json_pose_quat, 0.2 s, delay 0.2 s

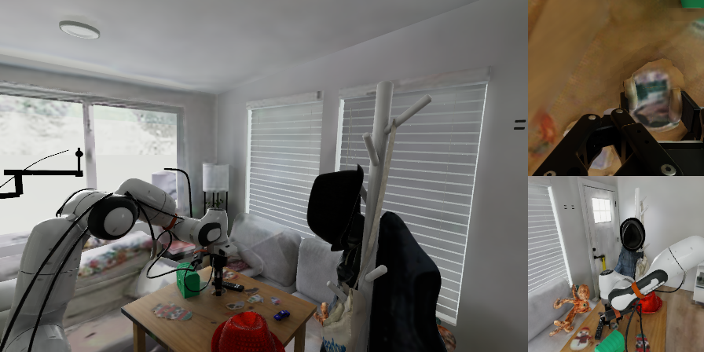R 582 92 30, 0 -1 -100, 60 80 -1, 50. Camera -38 -744 647, 72 69 -12, 69 -72 3
{"arm": {"position": [0.582, 0.092, 0.030], "rotation": [0.001, 0.317, 0.949, -0.005], "gripper": 0.050}}

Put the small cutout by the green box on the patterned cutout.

{"arm": {"position": [0.584, 0.093, 0.036], "rotation": [0.000, 0.313, 0.950, -0.002], "gripper": 0.046}}
